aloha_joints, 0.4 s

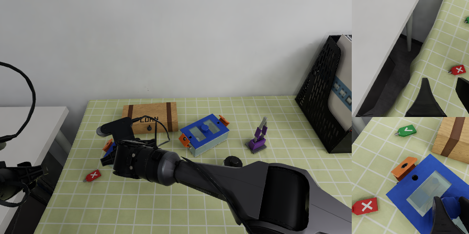R joints 65 139 -117 -37 46 60, 339 197 71, 59 27 -76, 42 -91 0, 24. L joints 25 51 -32 -3 42 3, 207 389 166, 54 23 -81, 40 -92 0, 37. Camera 13 42 567, 67 2 -74, 0 -100 -3
[0.430, 0.887, -0.566, -0.047, 0.730, 0.047, 0.37, 1.132, 2.422, -2.037, -0.640, 0.797, 1.046, 0.24]

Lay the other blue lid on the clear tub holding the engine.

[0.430, 0.887, -0.566, -0.047, 0.730, 0.047, 0.38, 1.132, 2.422, -2.031, -0.643, 0.792, 1.049, 0.11]
